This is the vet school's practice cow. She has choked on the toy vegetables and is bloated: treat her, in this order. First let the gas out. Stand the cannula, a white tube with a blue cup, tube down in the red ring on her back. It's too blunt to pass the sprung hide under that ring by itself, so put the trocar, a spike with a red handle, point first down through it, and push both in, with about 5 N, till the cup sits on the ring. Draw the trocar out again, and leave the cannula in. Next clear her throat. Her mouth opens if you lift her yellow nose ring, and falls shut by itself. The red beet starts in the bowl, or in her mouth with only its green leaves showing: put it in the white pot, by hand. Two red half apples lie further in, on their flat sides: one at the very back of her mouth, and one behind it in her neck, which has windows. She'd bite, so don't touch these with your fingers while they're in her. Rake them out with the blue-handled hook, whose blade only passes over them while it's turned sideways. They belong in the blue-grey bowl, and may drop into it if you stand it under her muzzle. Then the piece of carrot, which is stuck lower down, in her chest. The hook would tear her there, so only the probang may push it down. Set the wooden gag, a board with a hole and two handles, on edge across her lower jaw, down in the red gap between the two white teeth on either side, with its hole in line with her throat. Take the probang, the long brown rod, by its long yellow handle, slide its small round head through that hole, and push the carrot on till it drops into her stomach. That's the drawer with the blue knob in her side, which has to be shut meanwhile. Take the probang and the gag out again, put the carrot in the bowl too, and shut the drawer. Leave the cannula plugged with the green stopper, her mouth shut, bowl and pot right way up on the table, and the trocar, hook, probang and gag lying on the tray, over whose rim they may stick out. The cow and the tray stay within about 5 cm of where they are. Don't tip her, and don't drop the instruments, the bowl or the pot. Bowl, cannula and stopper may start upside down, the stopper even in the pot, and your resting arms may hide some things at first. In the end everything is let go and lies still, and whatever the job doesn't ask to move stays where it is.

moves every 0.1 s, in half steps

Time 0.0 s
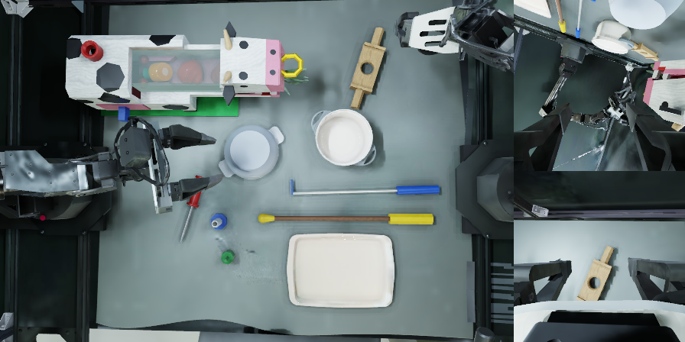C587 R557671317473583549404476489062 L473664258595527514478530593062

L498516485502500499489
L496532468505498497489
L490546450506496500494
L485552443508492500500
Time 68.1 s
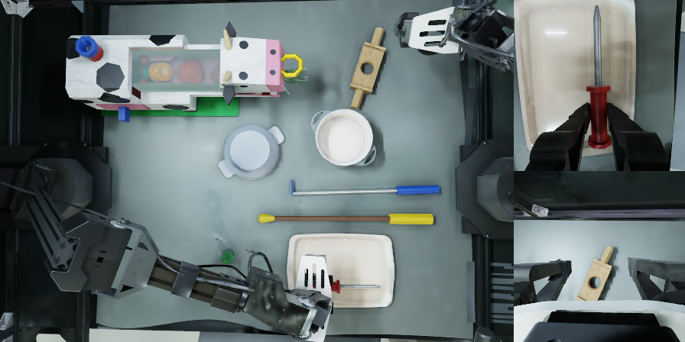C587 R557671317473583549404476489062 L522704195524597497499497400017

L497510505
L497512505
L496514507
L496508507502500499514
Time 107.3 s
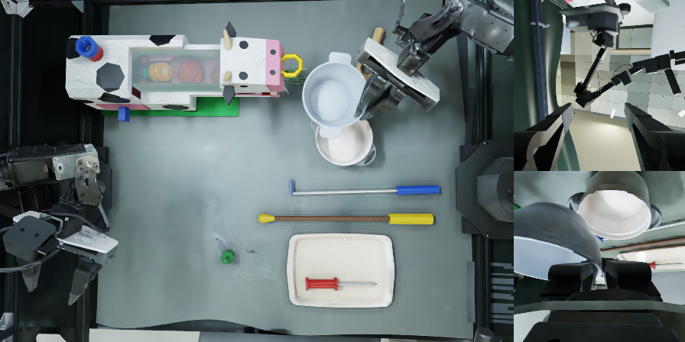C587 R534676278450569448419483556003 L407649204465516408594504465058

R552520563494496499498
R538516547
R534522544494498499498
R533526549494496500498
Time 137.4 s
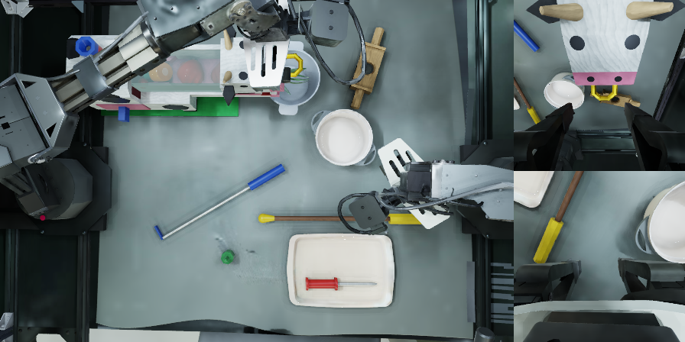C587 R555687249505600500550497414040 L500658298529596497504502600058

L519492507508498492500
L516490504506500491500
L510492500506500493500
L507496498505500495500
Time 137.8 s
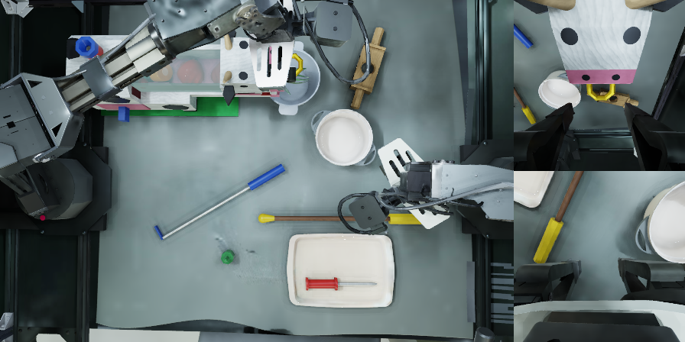C587 R555687249505600500550497414040 L502661299530595498503501600058

L507496498505500495500
L506494500505500495500
L504490501503498497500
L501486502
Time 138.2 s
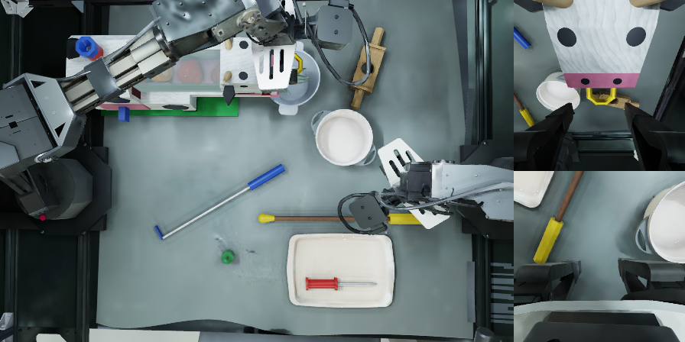C587 R555687249505600500550497414040 L503663299529596498502502600058

L500484502
L501476502505500495500
L501476502505500495500
L501476502505500495500
L501476502503500495500
L501476502503500495500
L501476502503500495500
L503476503505500495500
L504476501505500495500
L501478502503500495500
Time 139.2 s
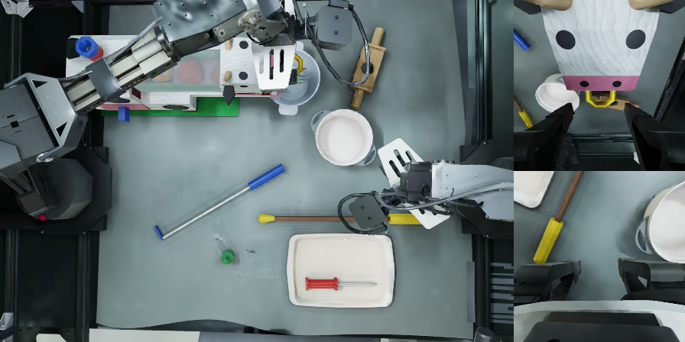C587 R555687249505600500550497414040 L502664299529596498502501600058

L504478501503500495500
L502478500503500495500
L502478500503500495500
L502480500503500495500
L502476500503500495500
L502478500
L502480500
L502476500503500495500
L500478500
L502478500
L502478500
L502478500
L502480500
L502478500
L502478500
L500482500
L500486500
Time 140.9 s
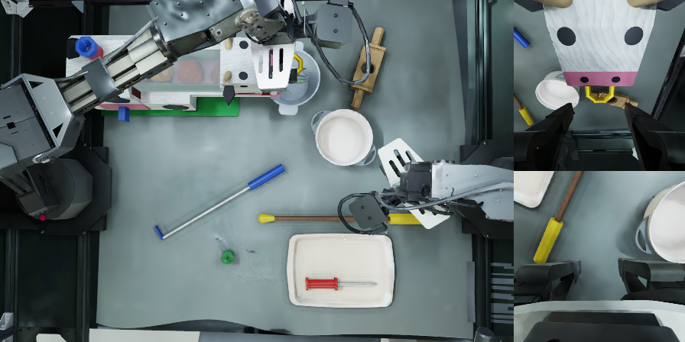C587 R555687249505600500550497414040 L503662299531595499502500600058

L500494500
hold
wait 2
L507514498
L512530493
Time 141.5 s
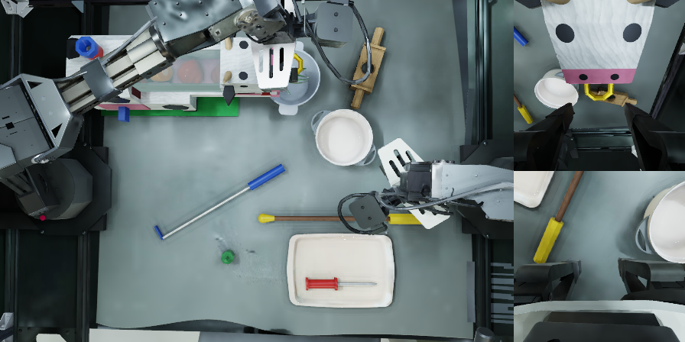C587 R555687249505600500550497414040 L503662299532595500502499600058

L515544491
L515554491
L512554495
L507558498496500507500
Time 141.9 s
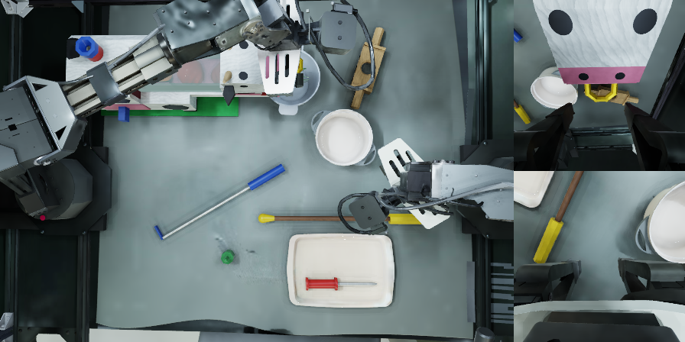C587 R555687249505600500550497414040 L506666299534594501502498600058

L502546499496500507495
L501540496496500507495
L499532496499500506490
L499530496499500506490
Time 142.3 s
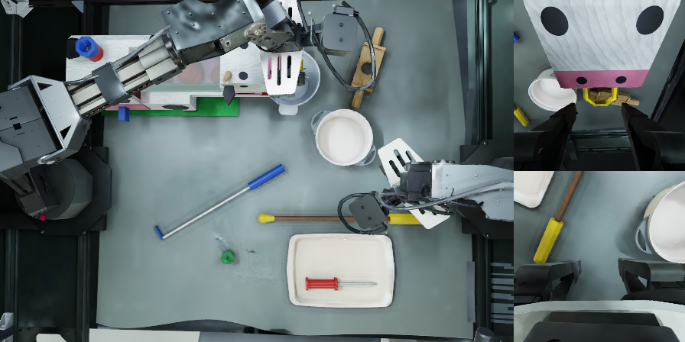C587 R555687249505600500550497414040 L507668299533594501502498600049

L497530497497500505490
L497528497497500505490
L497526497497500505490
L499524498497500505490
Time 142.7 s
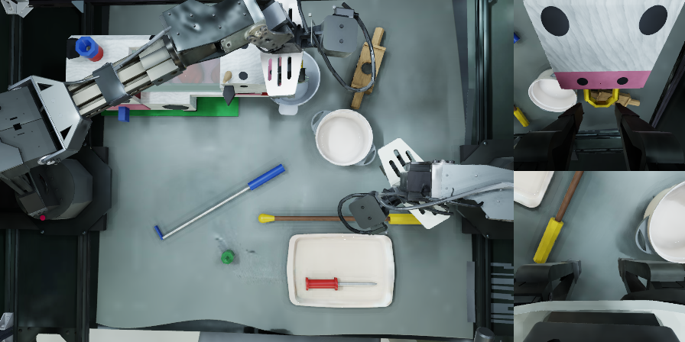C587 R555687249505600500550497414040 L507668299533594501502499600034

L499524498497500505490
L497526497497500505490
L499526498497500505490
L499524498497500505490
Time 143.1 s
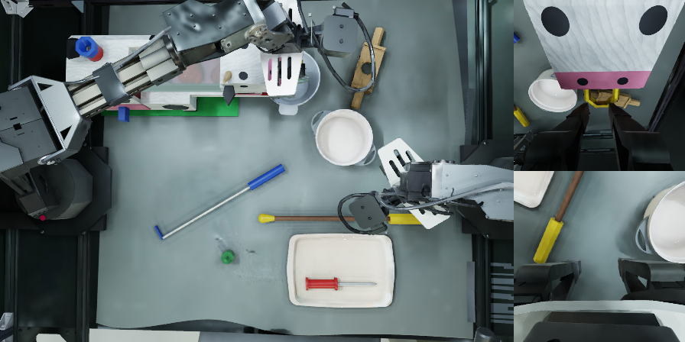C587 R555687249505600500550497414040 L507668299533594501502499600019

L496526499497500505490
L497526497497500505492
L498524500497500505493
L498524500497500505495
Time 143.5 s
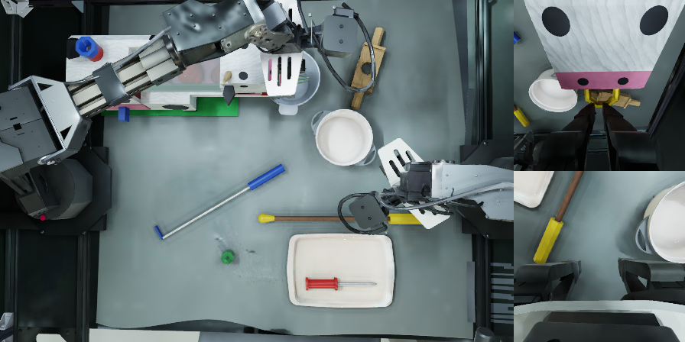C587 R555687249505600500550497414040 L506668298533594500502499600005

L498524500499500506495
L498526500497500505500
L498524500
L498524500
L498522500
L498506501499500496500
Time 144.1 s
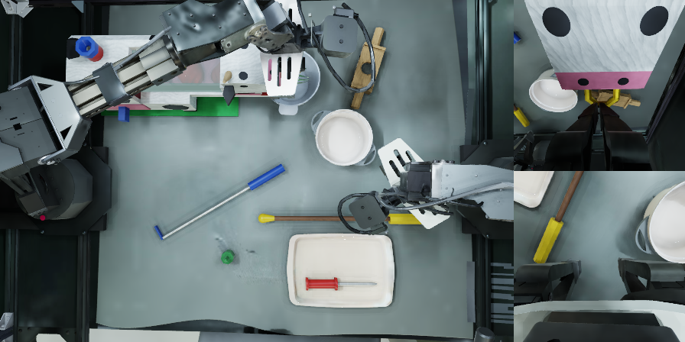C587 R555687249505600500550497414040 L507668298533594500502499600000

L497492505499500487500
L493476504499500477500
L490464506499498471500
L488466507498498467500
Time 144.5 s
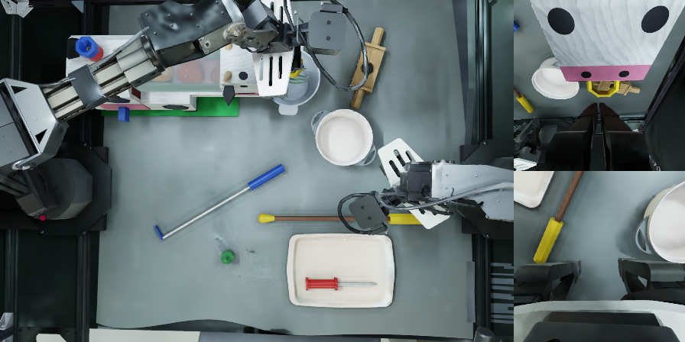C587 R555687249505600500550497414040 L507663298547588500503499600000

L486468507497498464500
L484470506497498464500
L482472506497498464500
L480476505497498464500
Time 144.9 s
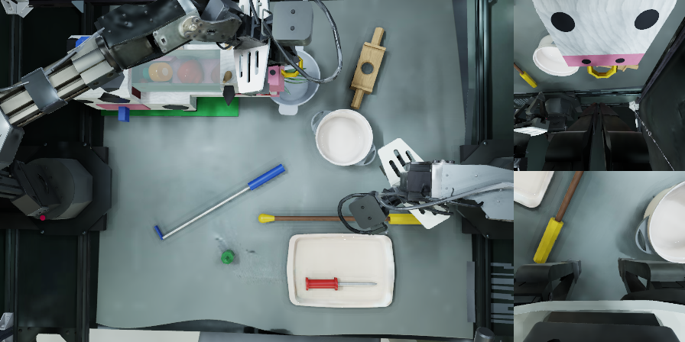C587 R555687249505600500550497414040 L505656298566575499503498600000

L478478505495498464500
L476478506495498464500
L473482508492496465500
L471484507492496465500
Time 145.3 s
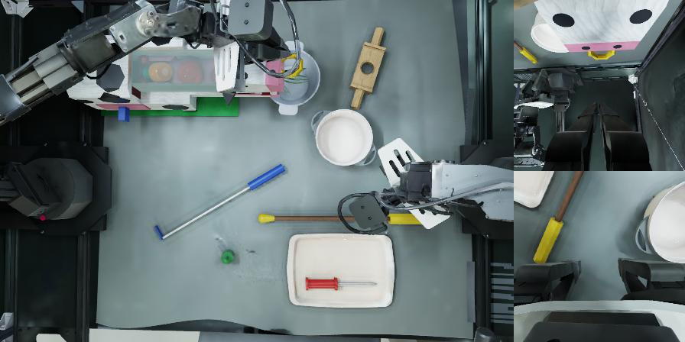C587 R555687249505600500550497414040 L501649298582557498504497600000

L470486505492496465500
L470490505492496467500
L472496505489496470500
L476500504490498475500
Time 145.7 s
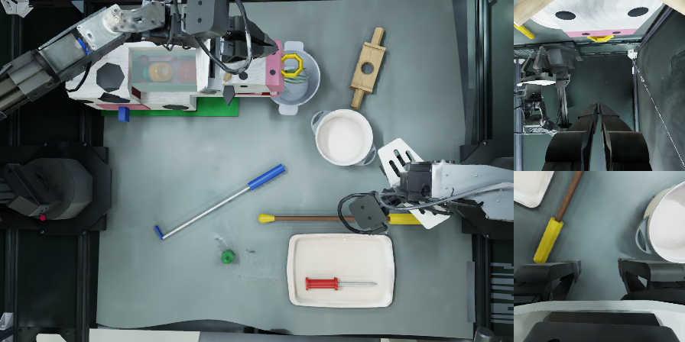C587 R555687249505600500550497414040 L497644298592539498504497600000

L481504503491498479500
L488518505490498491500
L495528505490500500500
L499532504493500504500
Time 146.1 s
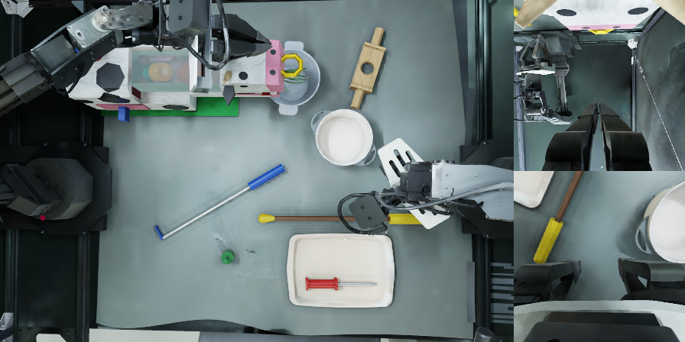C587 R555687249505600500550497414040 L495643299595531498503499600000

L499530504495500505500
L501530504493500504500
L501528504495500503500
L501530504495500505500
L499532504493500504500
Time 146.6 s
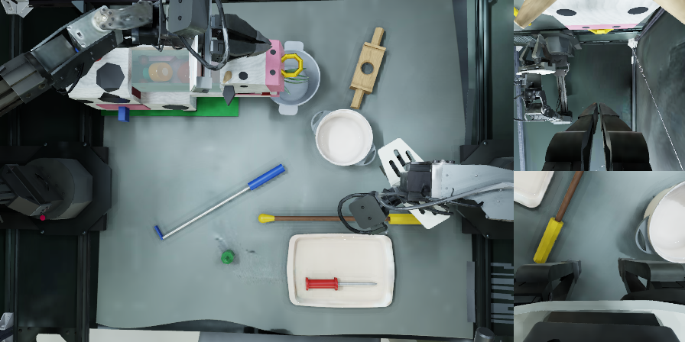C587 R555687249505600500550497414040 L495643299595531498503499600000

L499530504493500504500
L501530504495500505500
L501530504495500505500
L501530504493500504500
L501530504495500505500
L501530504495500505500
L501530504493500504500
L501530504493500504500
L501530504495500505500
L501530504495500505500
L501530504495500505500
L501530504493500504500
L501530504495500505500
L501530504495500505500
L501530504495500505500
L499530504493500504500
L501530504493500504500
L499526504495500503500
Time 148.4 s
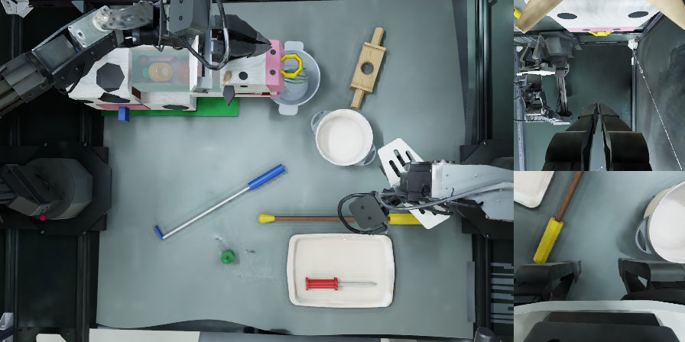C587 R555687249505600500550497414040 L495643299595532498503499600000

L499526504495500503500
L501524504495500505500
L501524504495500505500
L501524504495500503540
